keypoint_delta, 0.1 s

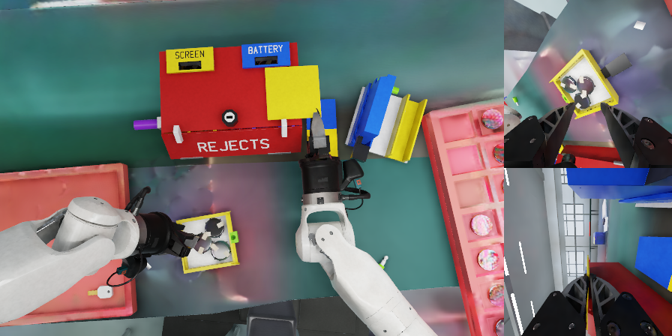R 81 759 176, -6 0 100, 0 100 0, 3. L -173 798 -56, 39 92 -5, -83 38 42, 43. Camera 868, -5 99 9, 100 5 0

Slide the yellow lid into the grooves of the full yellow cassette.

R500500500500505500500496500 L497499489472505494490510508
